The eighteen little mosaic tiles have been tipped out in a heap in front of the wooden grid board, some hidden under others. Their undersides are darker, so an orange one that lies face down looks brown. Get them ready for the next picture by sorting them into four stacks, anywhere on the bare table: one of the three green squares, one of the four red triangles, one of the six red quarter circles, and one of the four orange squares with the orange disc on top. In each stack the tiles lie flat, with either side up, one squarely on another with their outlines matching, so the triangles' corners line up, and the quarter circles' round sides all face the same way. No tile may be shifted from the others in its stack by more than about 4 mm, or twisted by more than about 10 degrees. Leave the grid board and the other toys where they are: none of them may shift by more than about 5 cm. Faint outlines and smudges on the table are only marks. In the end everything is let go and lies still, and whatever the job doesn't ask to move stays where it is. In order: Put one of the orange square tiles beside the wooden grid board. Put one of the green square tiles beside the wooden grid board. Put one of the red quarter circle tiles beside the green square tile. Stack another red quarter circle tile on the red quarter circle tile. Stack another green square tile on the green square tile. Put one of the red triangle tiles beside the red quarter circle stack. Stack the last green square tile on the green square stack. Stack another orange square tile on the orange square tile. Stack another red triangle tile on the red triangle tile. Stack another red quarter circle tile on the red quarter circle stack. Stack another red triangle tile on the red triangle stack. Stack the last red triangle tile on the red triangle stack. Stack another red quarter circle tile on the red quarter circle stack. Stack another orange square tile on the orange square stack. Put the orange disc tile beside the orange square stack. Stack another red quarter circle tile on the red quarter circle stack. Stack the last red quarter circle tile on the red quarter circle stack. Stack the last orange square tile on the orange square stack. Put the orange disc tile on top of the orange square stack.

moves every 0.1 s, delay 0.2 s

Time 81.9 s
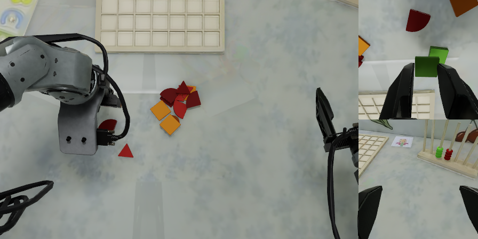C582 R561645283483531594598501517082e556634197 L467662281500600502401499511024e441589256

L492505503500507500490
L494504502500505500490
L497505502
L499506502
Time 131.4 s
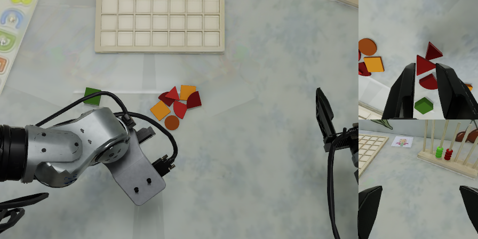C582 R561645283483531594598501517082e556634197 L480663262504600499416503445021e438593254

L495501492500515500490
L497504494499509500490
L499507497499505500490
L500509500
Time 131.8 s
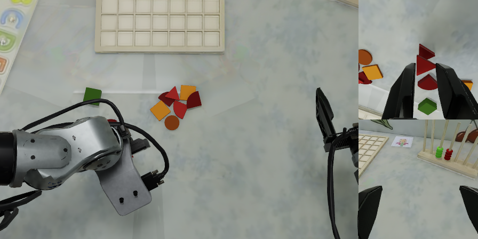C582 R561645283483531594598501517082e556634197 L478663260505600499409504458021e437592253

L500507500
L500504499
L500502498
L500502498
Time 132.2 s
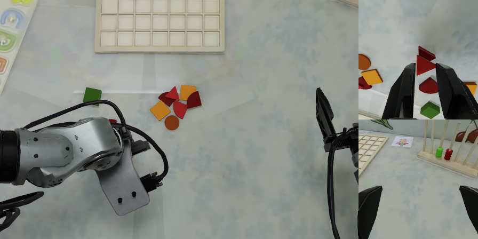C582 R561645283483531594598501517082e556634197 L478665260505600499408504460021e437593253

L500502498e498505499
L500502497e498505499
hold
hold
hold
